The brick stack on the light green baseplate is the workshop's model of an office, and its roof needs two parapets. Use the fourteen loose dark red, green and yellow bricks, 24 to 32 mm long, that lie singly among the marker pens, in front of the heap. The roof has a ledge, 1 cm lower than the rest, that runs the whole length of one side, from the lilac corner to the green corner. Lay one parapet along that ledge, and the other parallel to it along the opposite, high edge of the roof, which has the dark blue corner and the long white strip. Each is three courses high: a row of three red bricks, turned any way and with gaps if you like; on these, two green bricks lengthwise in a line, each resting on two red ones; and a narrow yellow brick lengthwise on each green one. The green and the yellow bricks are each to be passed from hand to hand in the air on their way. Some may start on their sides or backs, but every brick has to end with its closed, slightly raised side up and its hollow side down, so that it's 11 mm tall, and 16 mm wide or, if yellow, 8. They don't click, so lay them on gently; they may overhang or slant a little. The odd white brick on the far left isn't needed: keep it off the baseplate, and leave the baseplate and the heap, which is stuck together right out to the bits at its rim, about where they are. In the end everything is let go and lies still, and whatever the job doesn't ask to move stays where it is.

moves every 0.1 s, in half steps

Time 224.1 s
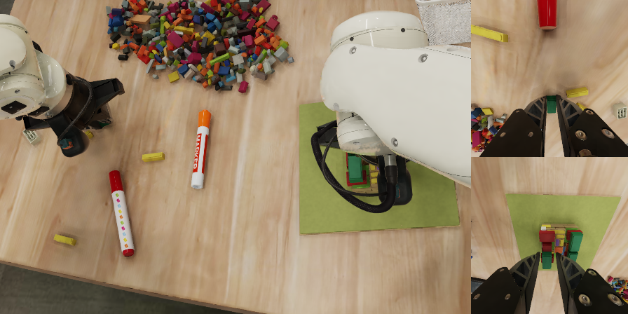C559 R498666331500596528400500503023e547574258 L392676362492596525403499475015e360586279

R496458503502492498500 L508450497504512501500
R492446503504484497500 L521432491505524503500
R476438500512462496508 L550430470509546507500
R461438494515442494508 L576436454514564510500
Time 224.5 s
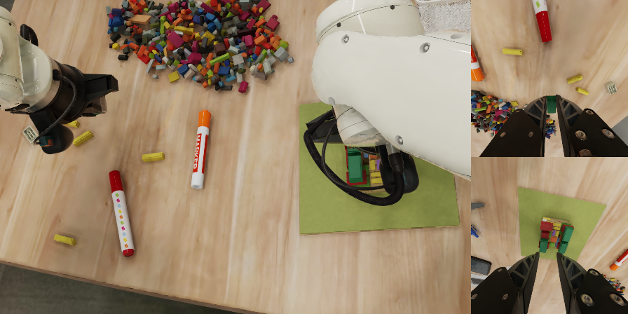C559 R494655331497595532402503482027e549570256 L399664358495595532400495499015e354581277

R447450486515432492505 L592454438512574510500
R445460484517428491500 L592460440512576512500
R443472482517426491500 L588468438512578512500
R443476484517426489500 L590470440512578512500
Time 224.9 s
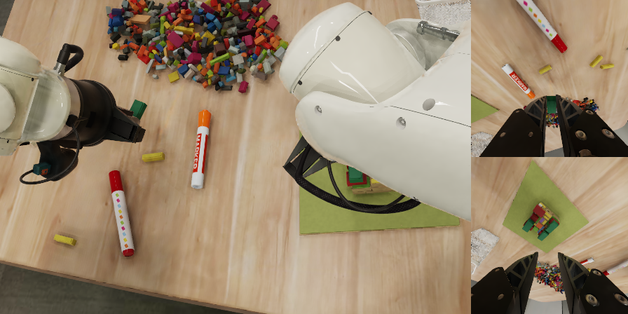C559 R482648327483591538425514435030e551566254 L417656346507591540416484552015e350577275

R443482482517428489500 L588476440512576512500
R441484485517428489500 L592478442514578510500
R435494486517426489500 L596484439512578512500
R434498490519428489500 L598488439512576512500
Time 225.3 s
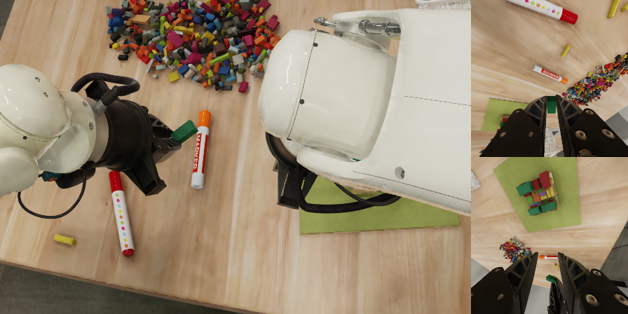C559 R469646324468587537471528408030e548559258 L437653334523589540460471587015e352573278

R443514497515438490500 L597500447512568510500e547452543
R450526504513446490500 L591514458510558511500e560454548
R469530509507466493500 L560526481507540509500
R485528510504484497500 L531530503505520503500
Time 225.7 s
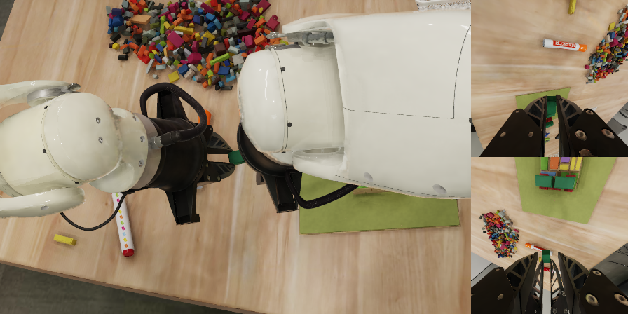C559 R460650325460586531503536407030e542557264 L452656327531588536494464593015e361567285

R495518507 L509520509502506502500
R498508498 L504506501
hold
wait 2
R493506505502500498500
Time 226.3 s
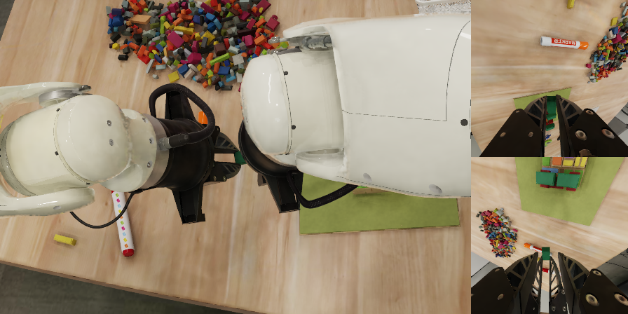C559 R459652325460586531505536407030e540558265 L453658327531588536496464593015e363568286

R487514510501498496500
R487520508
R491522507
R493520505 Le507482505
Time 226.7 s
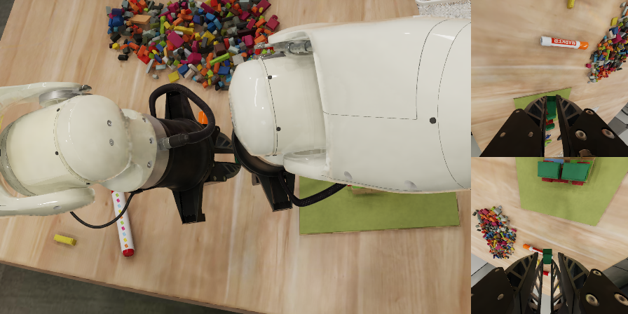C559 R457655327461587531506536407030e537559268 L453658327531588535496464593015e363568286

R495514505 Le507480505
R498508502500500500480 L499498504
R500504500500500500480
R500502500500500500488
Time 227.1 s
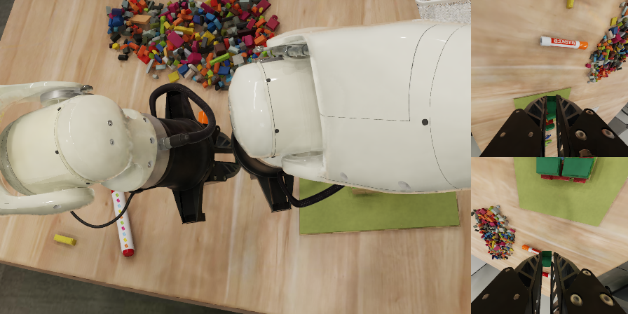C559 R456657327461587531506536407014e537560268 L453658328531588536496464593015e364566286

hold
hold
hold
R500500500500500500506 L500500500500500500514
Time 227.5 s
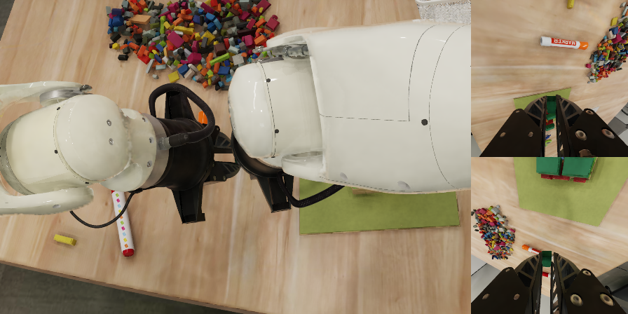C559 R456657327461587531506536407014e536560268 L453658328531588535496464593017e364565286

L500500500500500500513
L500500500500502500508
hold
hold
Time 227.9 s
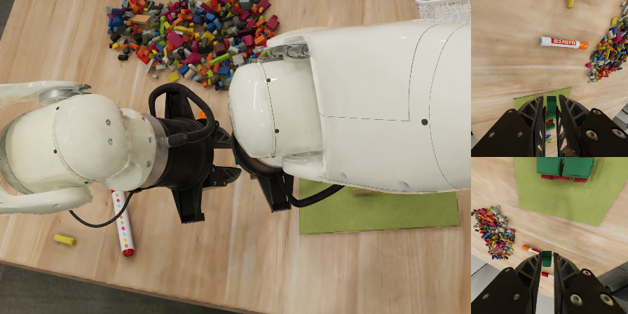C559 R456657327461587531506536407014e537560268 L453658328532588535497464593026e363565286

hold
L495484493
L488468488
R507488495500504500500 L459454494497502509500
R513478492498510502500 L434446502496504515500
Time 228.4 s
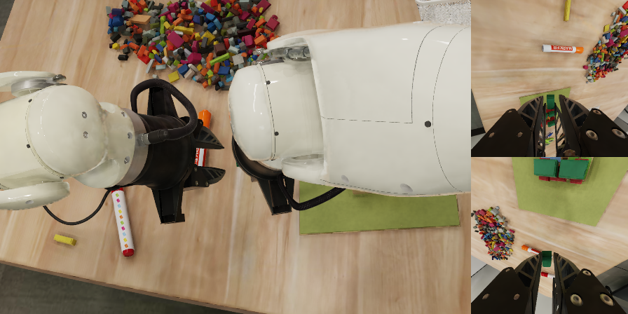C559 R457656326462587531504536407014e538560267 L448651326529590533500465594026e361560285

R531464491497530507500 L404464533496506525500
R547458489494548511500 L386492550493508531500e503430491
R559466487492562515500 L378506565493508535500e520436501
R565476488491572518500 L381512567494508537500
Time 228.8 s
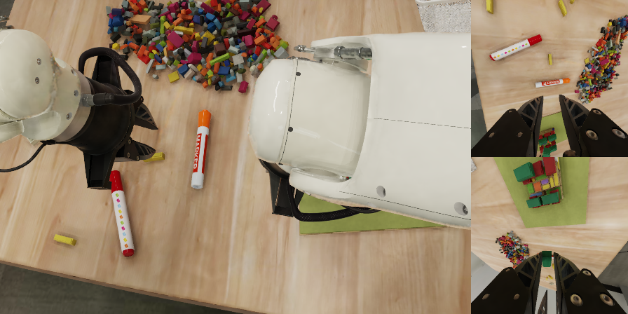C559 R468649325469586541465530411014e548562258 L426650335510596526514472595026e361548283

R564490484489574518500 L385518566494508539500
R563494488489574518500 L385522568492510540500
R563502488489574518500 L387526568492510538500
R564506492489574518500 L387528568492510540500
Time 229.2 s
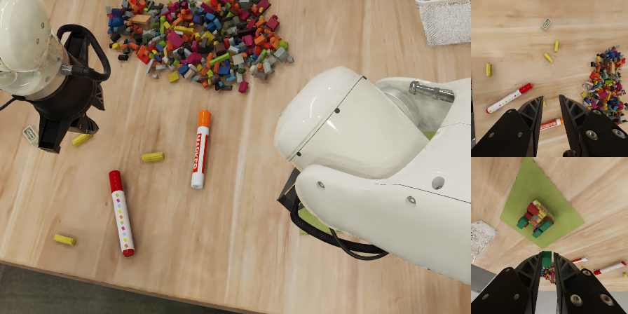C559 R482648323484586548420517443014e555570249 L402654348485597521528484595026e371545288

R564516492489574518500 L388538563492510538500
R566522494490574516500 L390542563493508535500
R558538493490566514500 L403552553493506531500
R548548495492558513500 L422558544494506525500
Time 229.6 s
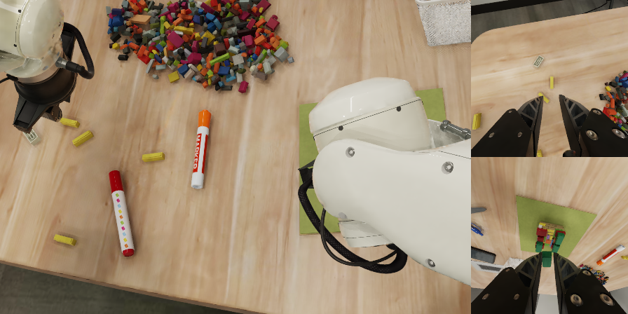C559 R494654322498589546401503490014e556575246 L383664360464592517536497593026e382555293

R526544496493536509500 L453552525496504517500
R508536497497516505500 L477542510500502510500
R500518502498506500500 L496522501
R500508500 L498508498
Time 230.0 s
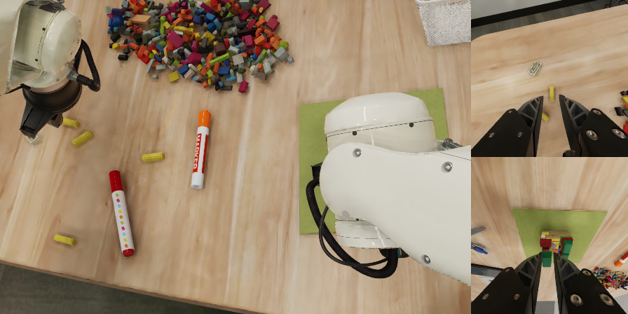C559 R496660322501590544400500502014e555578247 L378670362459589517538500593026e387563294

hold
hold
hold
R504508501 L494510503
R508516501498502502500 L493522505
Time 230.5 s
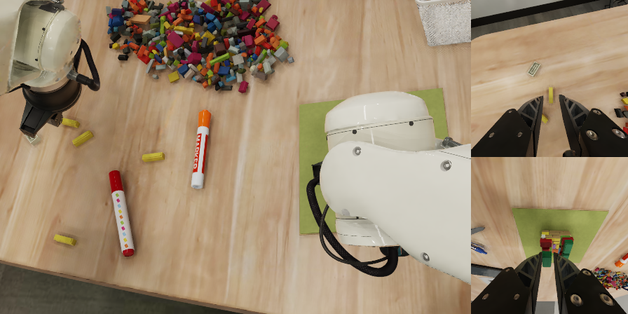C559 R497661322501590544400500502014e554579247 L378672363458589517538500593026e387565294

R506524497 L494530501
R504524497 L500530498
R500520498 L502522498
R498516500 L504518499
